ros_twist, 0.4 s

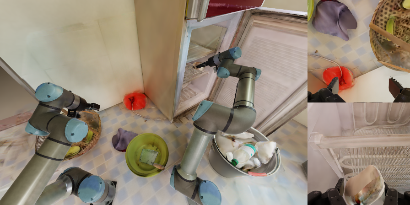R 866 -400 450, 65 41 -64, -53 85 0, 63. L 375 380 421, 48 3 -88, -4 100 1, 88. Camera -86 -47 967, 69 5 -72, 4 -100 -2

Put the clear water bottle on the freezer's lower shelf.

right_twist: {linear: {x: 0.000, y: -0.001, z: -0.005}, angular: {x: 0.00, y: 0.02, z: 0.00}}
right_gripper: {position: 0.076}
left_twist: {linear: {x: 0.000, y: 0.000, z: 0.000}, angular: {x: 0.00, y: 0.00, z: 0.00}}
left_gripper: {position: 0.088}
